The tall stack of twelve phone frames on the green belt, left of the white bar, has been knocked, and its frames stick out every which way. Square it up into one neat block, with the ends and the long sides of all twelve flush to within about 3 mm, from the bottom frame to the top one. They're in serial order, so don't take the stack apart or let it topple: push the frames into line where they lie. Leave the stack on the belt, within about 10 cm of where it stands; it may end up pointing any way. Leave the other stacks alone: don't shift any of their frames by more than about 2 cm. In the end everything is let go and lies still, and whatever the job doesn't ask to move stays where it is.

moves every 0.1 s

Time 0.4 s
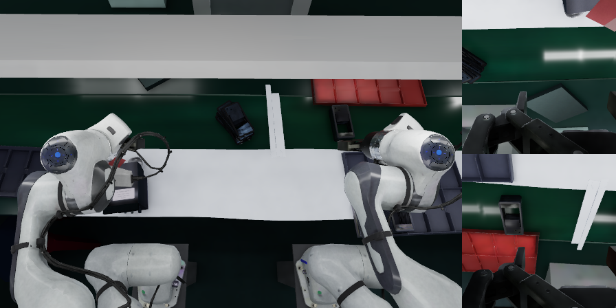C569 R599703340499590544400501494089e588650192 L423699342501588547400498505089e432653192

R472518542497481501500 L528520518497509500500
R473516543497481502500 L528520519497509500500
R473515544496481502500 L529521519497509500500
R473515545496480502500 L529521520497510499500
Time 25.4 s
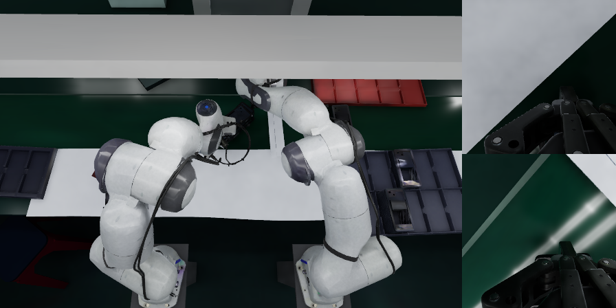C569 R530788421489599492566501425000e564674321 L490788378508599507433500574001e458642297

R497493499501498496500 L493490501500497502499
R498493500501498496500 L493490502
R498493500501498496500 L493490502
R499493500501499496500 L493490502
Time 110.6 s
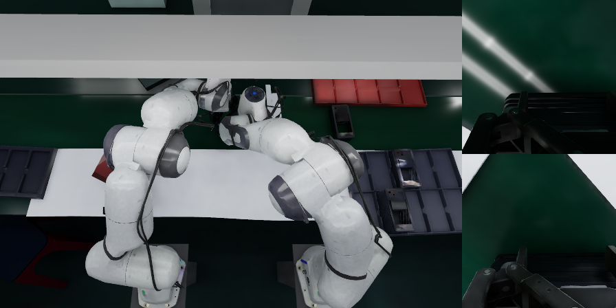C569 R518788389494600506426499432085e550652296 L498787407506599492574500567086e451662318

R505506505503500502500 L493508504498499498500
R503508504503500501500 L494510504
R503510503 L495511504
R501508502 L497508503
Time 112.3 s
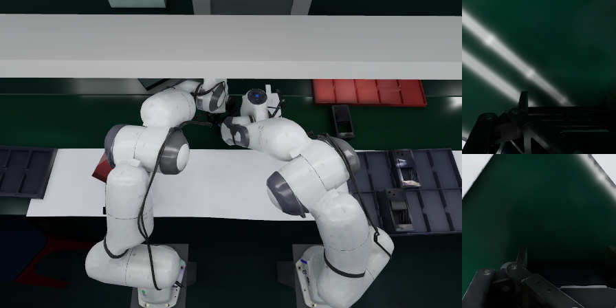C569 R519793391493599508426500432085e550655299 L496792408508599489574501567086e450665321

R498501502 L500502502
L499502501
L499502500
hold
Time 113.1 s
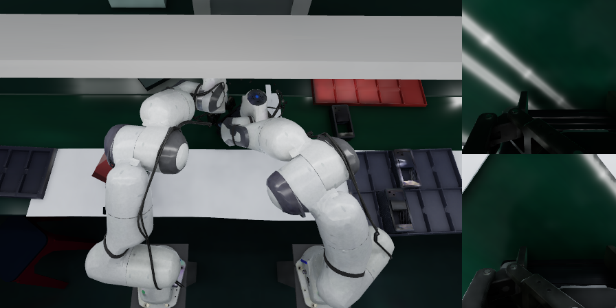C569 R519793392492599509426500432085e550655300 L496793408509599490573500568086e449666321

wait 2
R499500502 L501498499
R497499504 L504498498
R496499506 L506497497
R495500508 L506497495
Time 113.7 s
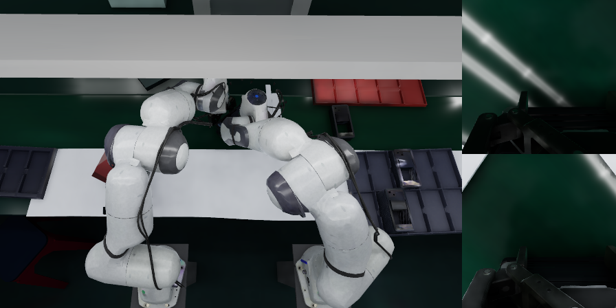C569 R519793393492599509427501432085e550655300 L497793408510599490573500568086e449666321

R494501508 L506498494
R494502507 L505498493
R495502506 L504498493
R494501506 L505497491
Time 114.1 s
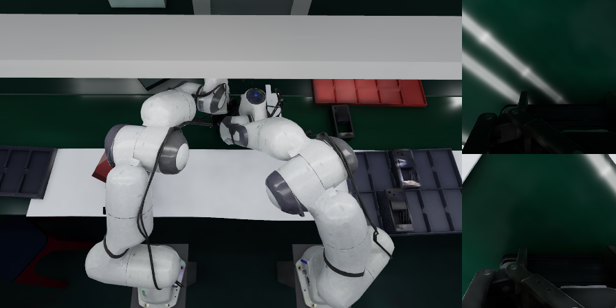C569 R518793393492599509427501432085e550656300 L498793408510599490573499568086e449666321

R494500506 L504497491
R494500506 L504497491
R496499504 L504497491
R498499502 L504496491
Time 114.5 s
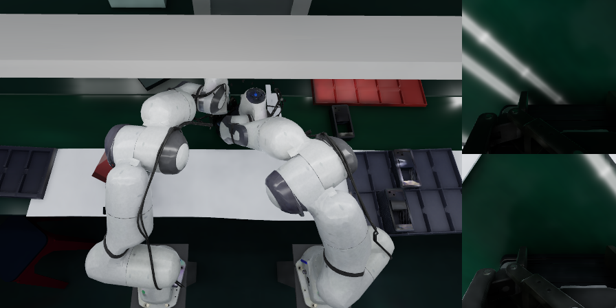C569 R518793393492599509427500432085e550656300 L499794408511599491573499569086e449666321

R500499499 L501496494
R503498496500501501500 L498496498
R505498492 L495495500
R507497487 L491495502
R507497487 L491495502
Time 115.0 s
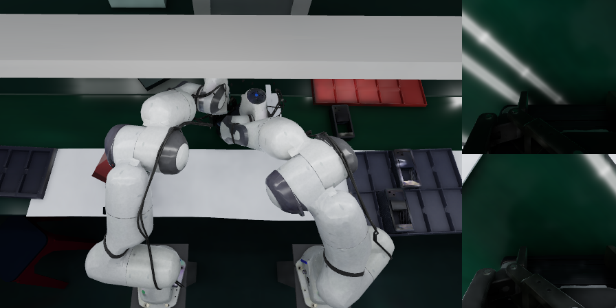C569 R518794393492599509426500433085e550656301 L499794408511599491573499569086e449666321

R507496484 L488495503
R507495482 L486495504
R506493483 L486495503
R505493486 L488496503
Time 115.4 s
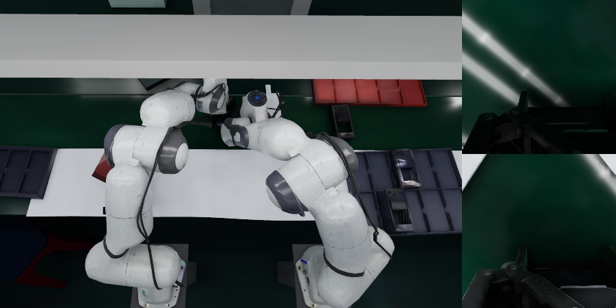C569 R519795392492599509426500433085e550656300 L497794408511599491572499569086e449666321

R503493490 L490497502
R502494493 L493498501500502502500
R502496495 L494499501500502502500
R503496496499499500500 L496499502
R505496497 L498498503
R505496497 L498498503
R505496497 L498498503
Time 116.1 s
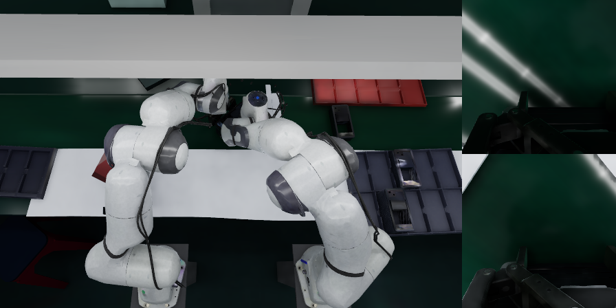C569 R519795392492599509426500433085e550656300 L498794408511599491572499569086e449666321

R504496497 L497498503
R503496496 L496498504
R502496496 L496498504
R502496496 L496498504
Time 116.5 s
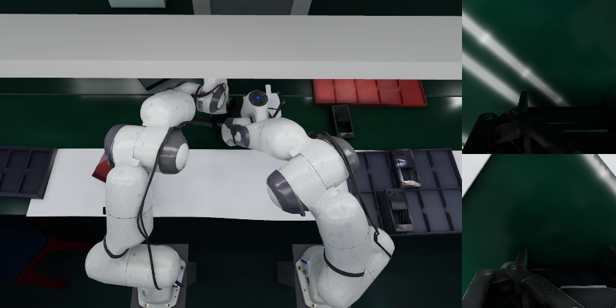C569 R520794392492599509426500433085e550655300 L497793408510599491573499569086e449666321

R502496496 L497499503
R502496497 L498500502
R502498497
R502499497
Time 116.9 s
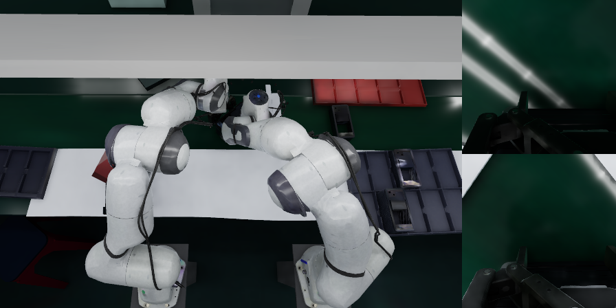C569 R520793391491599508426499432085e551655300 L497793409509599491573500568086e450666321

R502501497
R502501498
hold
hold
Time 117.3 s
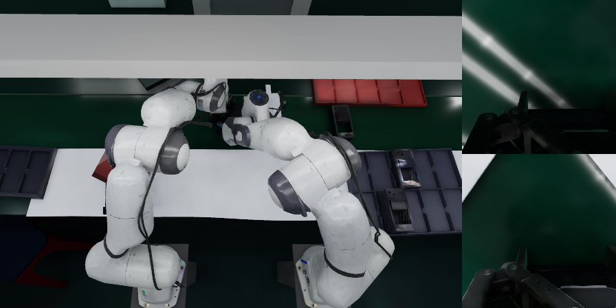C569 R520794391492599508426499433085e551655300 L497793409509599491573500568086e450666321

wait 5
R500502500 L500504500
R500506501 L500507499
R500510501 L500510499
R499513501 L500511499
R498514503 L501509499
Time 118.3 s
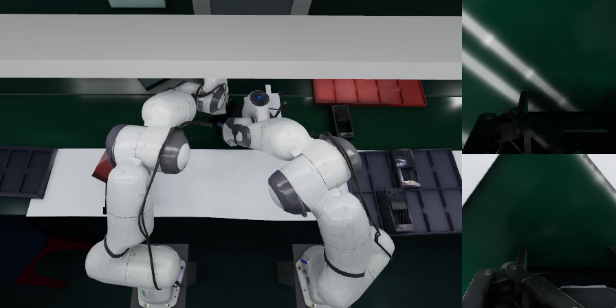C569 R521794390492599508426499432085e551655300 L496795408508599489574501568086e450667322

R496515505 L502507500
R494515507 L503506498
R492515509 L504505497
R490515511 L506505495
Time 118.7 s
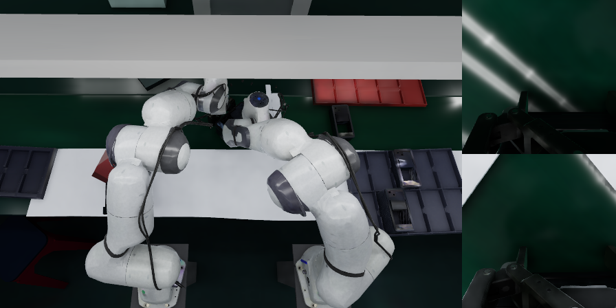C569 R521796390492599508426499432085e550655300 L497795408508599489574501568086e450667322

R489515514 L507506494
R488515515 L508506492
R488517515 L508504491
R489518514 L507505491
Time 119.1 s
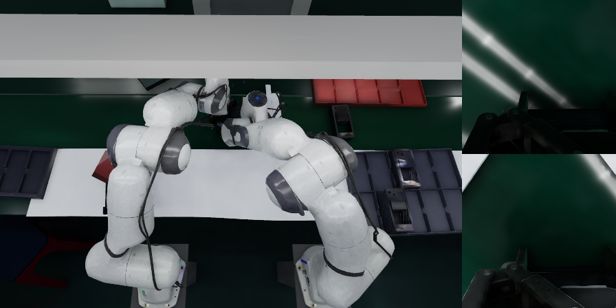C569 R519796392492599509427500432085e550656301 L498795407508599490574500567086e450667322

R489520513 L507504490
R490521512 L506504490
R490523511e493521514 L506504490
R490525511 L506504490
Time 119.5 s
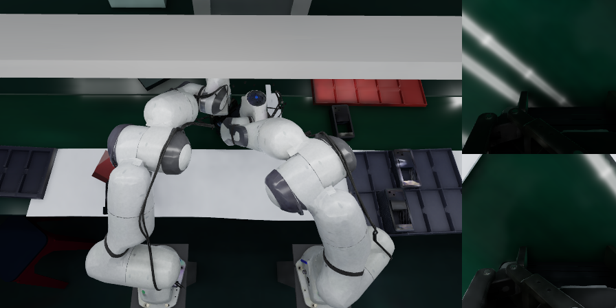C569 R519796393492599509427500432085e549657301 L499795407508599490574500567086e451667322

R490525511 L505504490
R490524511 L505504490
R490524511 L505504490
R491523510 L505503490
R491522510 L505503490
R491522510 L505503490
R491521510 L505503490
R491521510 L505502490
R491520510 L505502490
R500500500500500500500 L500500500500500500500
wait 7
R501500498501501501500 L499499502499499499500
R503499496 L497499503498498499500
R505497493502502502500 L495497506498498498500
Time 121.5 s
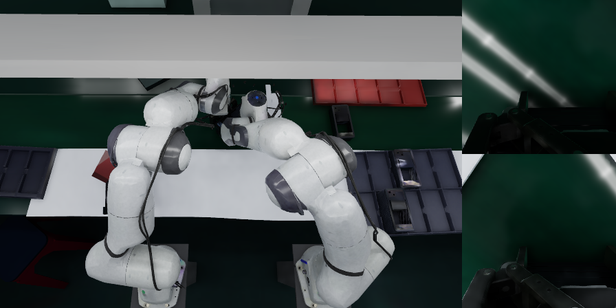C569 R519796393492599510427501432085e550656301 L498795407508599490574501567086e450667322

R507495491502501503500 L493495509497498497500
R508491488502501503500 L493491512498499497500
R509486486 L493487514498499497500
R510477485 L494478514499499496500
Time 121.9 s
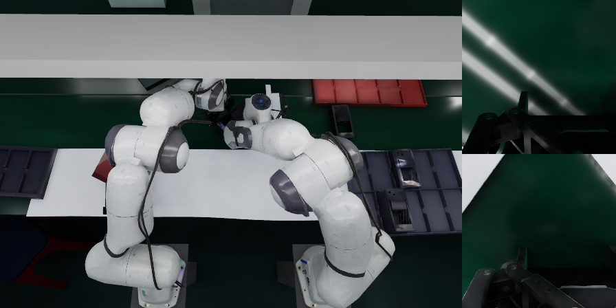C569 R522794390491599511427501432085e552653299 L494793410508599489574502567086e449667322

R509469484 L495471514499499496500
R511457484 L495459513498499496500
R513449483 L494448512498499496500
R513441482 L494438510498500496500
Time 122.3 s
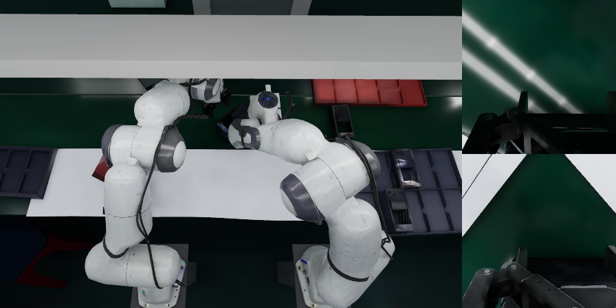C569 R525783388489599513427501432085e557645293 L491784416508599488574502567086e447666322

R511437481499501501500 L494432508498500496500
R508438482 L496432504498499496500
R506441484 L499434501499499496500
R503448487499503501500 L502441498499499496500
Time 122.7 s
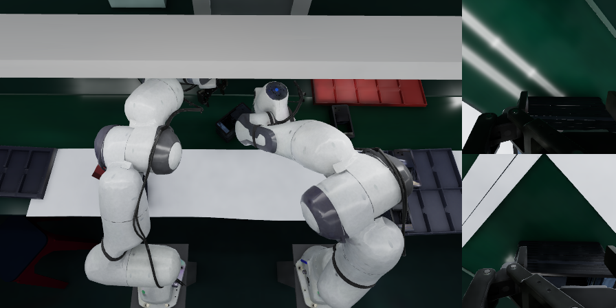C569 R528764384488598513428501431085e566636283 L488766419508599488574502568086e445661319

R502453491 L504447496499500495500
R500469494 L505463495498500495500
R499484496499503500500 L506478494498500495500
R499495498499503499500 L506489495498499496500
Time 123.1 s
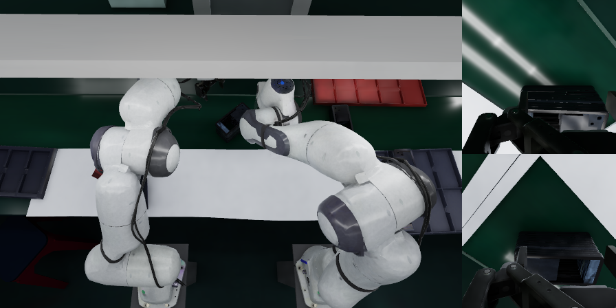C569 R529754382487598513428500431085e571632277 L487756419508599488574502567086e445658317

R499501499499503499500 L507494495499499495500
R499501501499503499500 L507495495499499495500
R498500502499503499500 L507495495499499495500
R498500503 L504495496499500497500
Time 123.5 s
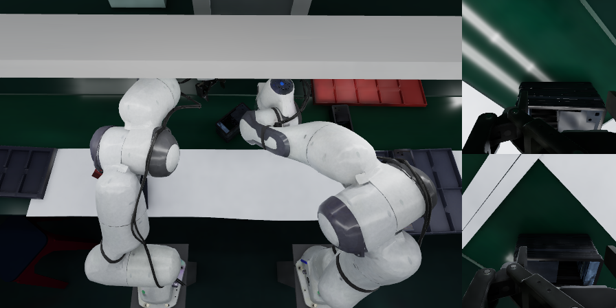C569 R529755381488598513427500432085e571632277 L488755419511599487574501568086e445658317

R498500503 L502496497
R499500504 L500496497
R500500504 L500497497
R500500504 L499498497
